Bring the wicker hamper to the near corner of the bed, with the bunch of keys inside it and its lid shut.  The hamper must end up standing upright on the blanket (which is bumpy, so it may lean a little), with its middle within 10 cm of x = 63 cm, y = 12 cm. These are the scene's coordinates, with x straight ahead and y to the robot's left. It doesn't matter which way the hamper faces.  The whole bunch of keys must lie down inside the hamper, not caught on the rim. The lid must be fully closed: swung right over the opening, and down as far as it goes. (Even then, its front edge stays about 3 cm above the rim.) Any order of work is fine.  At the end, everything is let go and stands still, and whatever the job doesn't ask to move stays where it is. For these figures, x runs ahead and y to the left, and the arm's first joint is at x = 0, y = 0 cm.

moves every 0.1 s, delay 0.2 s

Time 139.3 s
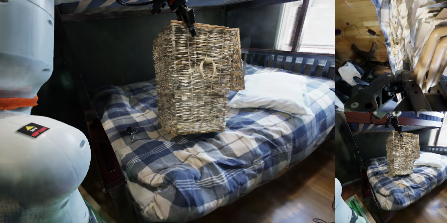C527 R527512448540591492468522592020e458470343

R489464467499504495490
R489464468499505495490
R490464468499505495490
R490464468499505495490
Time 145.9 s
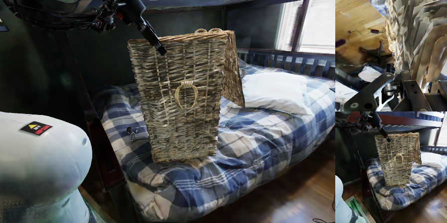C527 R495519389554584512489493599022e432457265

R501499486504499495490
R501499487504499495490
R502497489504498495490
R504496491503498495490
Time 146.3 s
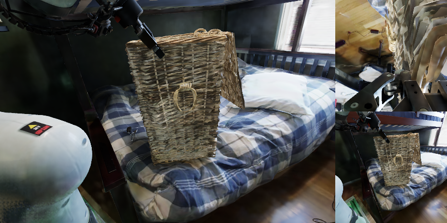C527 R493520387554583513490492599021e430459261

R505494493503498495490
R506493495502498495490
R506493496502498495490
R506493496502498495490
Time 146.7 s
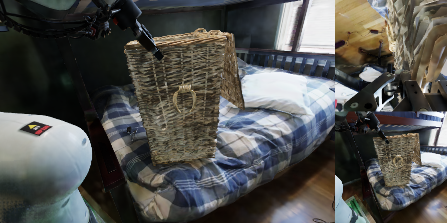C527 R493521386554583513490491599021e430460259

R506493496502498495490
R506493496502498495490
R505493496501499496490
R504495497
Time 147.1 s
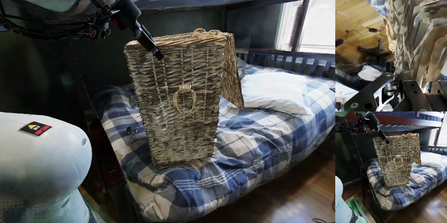C527 R494520385557581516488489599021e429461258

R502496498
R501497499
R501497499
R501497499
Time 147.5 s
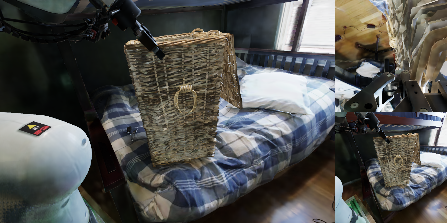C527 R494520385558580516487489599021e429461257

R501497499
R501497499
R501497499
R501497500
R500498500
R500498500
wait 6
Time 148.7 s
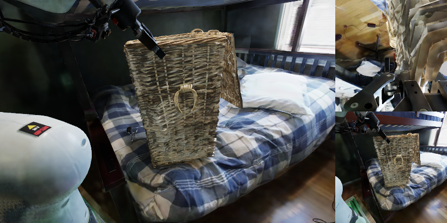C527 R495519384558580516488489599021e429461257

hold
hold
R499501502
R499500502500500501540
R499500502500500501540
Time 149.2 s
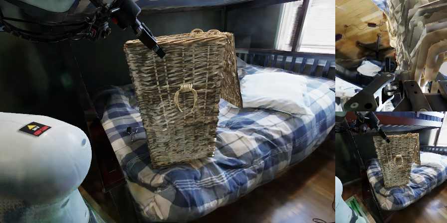C527 R495519384558580516488490599021e428462256

R499500502500500501540
R498516497497499502540
R498532493493500503540
R498533494493500503530
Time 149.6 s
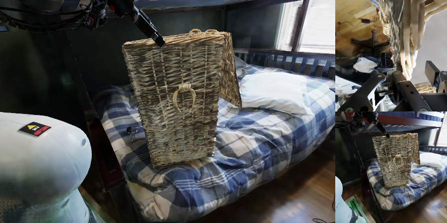C527 R495510386560577521488484598049e428462256

R498526496494499503521
R498519497496499502511
R498516497497499502500
R498515497497499502500
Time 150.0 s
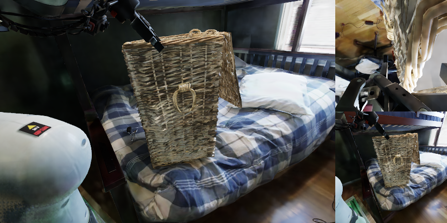C527 R495514385559579518488487598080e428462256

R498515497497499502500
R498514498497500502500
R499510499
R500505500
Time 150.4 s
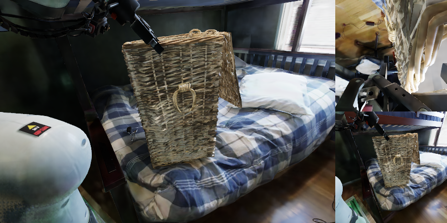C527 R495517384559579516488489599080e428461257

hold
hold
hold
hold
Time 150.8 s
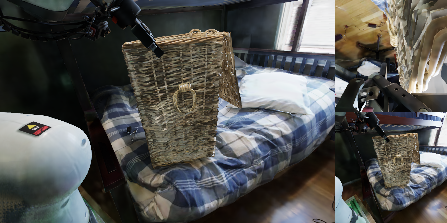C527 R494519384558580515488490599080e429461257

R501498501
R501498501
R501498501
R501498500
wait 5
R495492499499498500500
R490484498498495500500
R480468496496492500500
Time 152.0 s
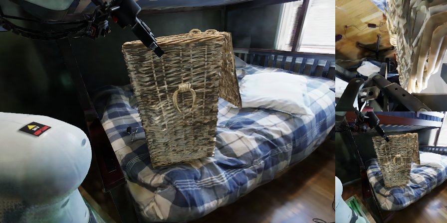C527 R495518384558580515487490599080e429461257

R471457494495489500500
R456444496493484501500
R446437498491479502500
R433446511489474503500
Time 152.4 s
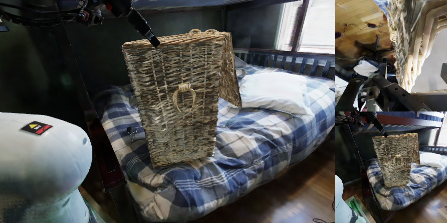C527 R487505383555582517476496597080e430462255

R425459523487470505500
R420479537486468506500
R420493547484468507500
R421503554484468507500
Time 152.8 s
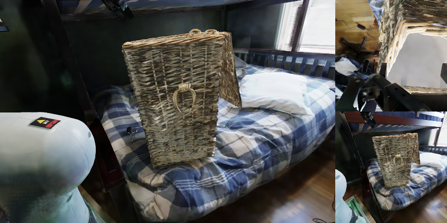C527 R468493386546586523451503587080e433462255

R422508557483468507500
R429523557484468506500
R436537555484469506500
R452557549486472505500
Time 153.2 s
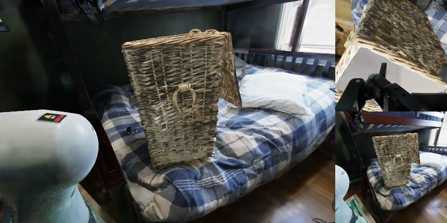C527 R444495400531593522424510564080e437456268

R464571546489475504500
R474581542491478503500
R479586538493479503500
R480589535493479504500
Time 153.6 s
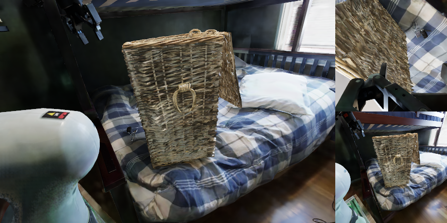C527 R432514413521597515409514539080e438452284

R480589532494479504500
R480589532494479504500
R479589532494479504500
R482589534494481503500
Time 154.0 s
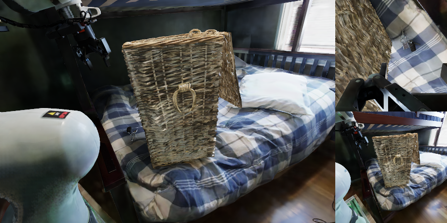C527 R426543424514599509402512515080e438452302

R484589537495484503500
R490587542496488503500
R495585548498491504500
R501583552499494504500
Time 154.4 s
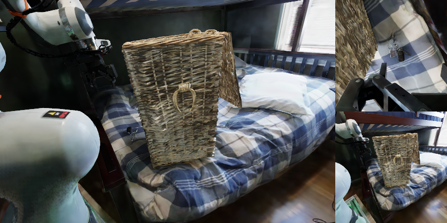C527 R423566431510599504400510499080e437456319

R504583555499496503500
R506581555499497503500
R505578555500498503500
R503569550500498503500
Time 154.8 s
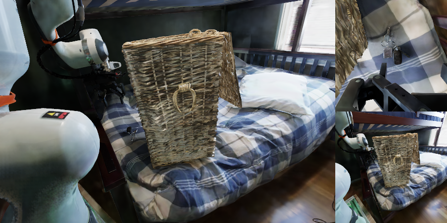C527 R425590444506600501400506494080e437466339

R501560545501498503500
R498545537
R496534530
R494519521
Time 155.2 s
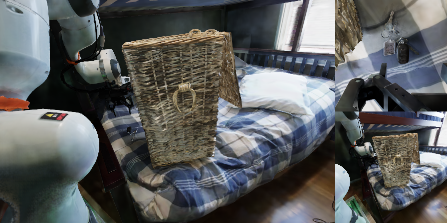C527 R428611456504600499400504492080e439480355

R493509515
R493502510
R493499507
R493499504
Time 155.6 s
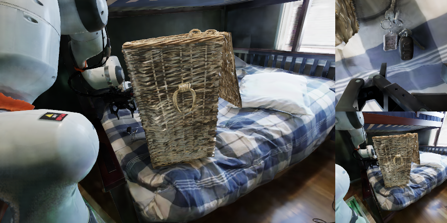C527 R428615459503600500400503492080e439485359

R493500503
R494500503
R494501502
R496501500
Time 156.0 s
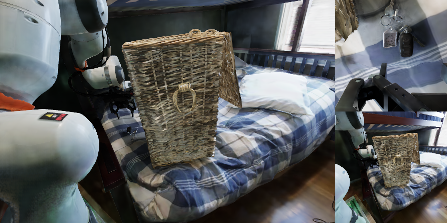C527 R428614460503600501400503492080e439485360

R498501499
hold
hold
hold
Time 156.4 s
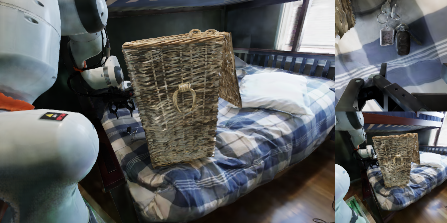C527 R426615460502600502400503491080e439485360

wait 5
R505520494496506500491
R508541489493511500491
R510553487491513501494
R510556488490513501500
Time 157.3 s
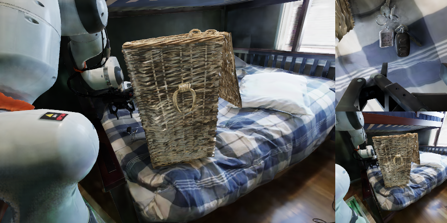C527 R427618459503600500400503495071e439487361

R506544495492511502500
R504531501494509502500
R501516504496506502460
R500505505497503502460
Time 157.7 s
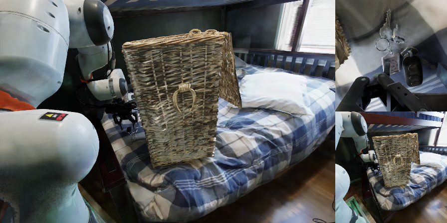C527 R430633454502600492400503506071e439494365

R500500505498502501460
R500499503497501501460
R500501500497501501460
R500502499497501501464
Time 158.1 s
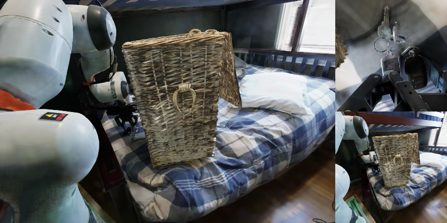C527 R430634455502600492400502508034e439496367

R500502500497501501469
R500502500498501501469
R500487502499500501469
R500472503
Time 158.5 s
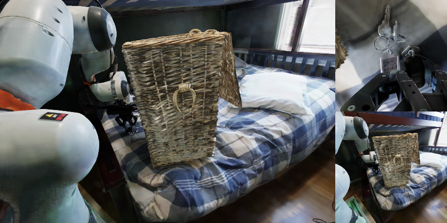C527 R430635455501599490400502510031e439497367

R496448499501497500490
R493428494502496500490
R488409482503493499490
R484399470503491499490
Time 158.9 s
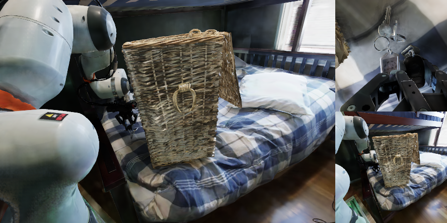C527 R429624458501600490400502509031e439491363

R481398456504488498490
R480401446504487497490
R481405440505486496490
R482408438505485495490
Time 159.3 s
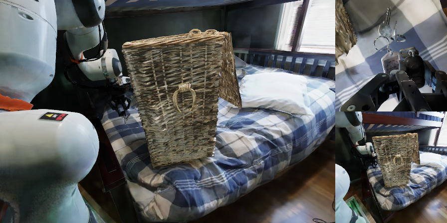C527 R423597452502600494400502501031e438476350

R488407441505486495490
R493406445505488495490
R503405453505491496490
R509404460504494497490
